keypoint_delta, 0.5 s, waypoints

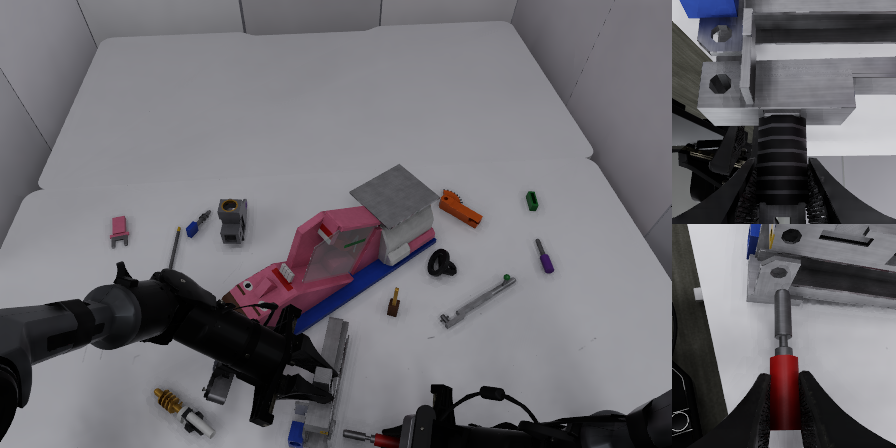R 73 644 165, -66 70 27, 19 -20 96, 15. L -16 576 215, 77 61 -16, 18 3 98, 24. Camera 688, 0 77 64, 100 0 0

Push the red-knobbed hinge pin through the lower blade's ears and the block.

R500500500503497514497503486 L501506500494500478503502525
